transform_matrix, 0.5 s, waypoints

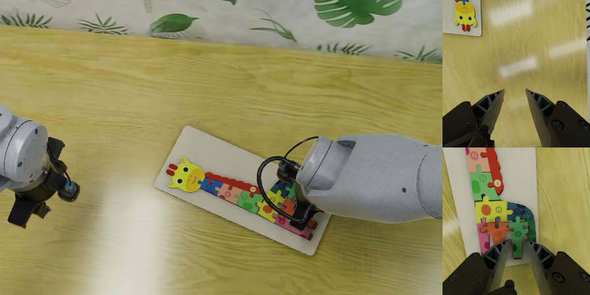R 399 -96 22, 13 3 -99, 91 -39 10, 25. L 327 337 122, 0 0 -100, -97 23 0, 37. Camera 100 27 1084, 34 4 -94, 11 -99 0
right matrix: 0.386 0.914 0.127 0.399 0.919 -0.393 0.035 -0.096 0.082 0.103 -0.991 0.022; gripper: 0.025
left matrix: -0.229 -0.973 -0.002 0.327 -0.973 0.229 -0.001 0.337 0.002 0.002 -1.000 0.122; gripper: 0.037

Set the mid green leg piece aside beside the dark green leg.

right matrix: 0.384 0.913 0.134 0.399 0.919 -0.392 0.035 -0.095 0.085 0.110 -0.990 0.022; gripper: 0.006
left matrix: -0.229 -0.973 -0.001 0.327 -0.973 0.229 -0.001 0.337 0.001 0.001 -1.000 0.122
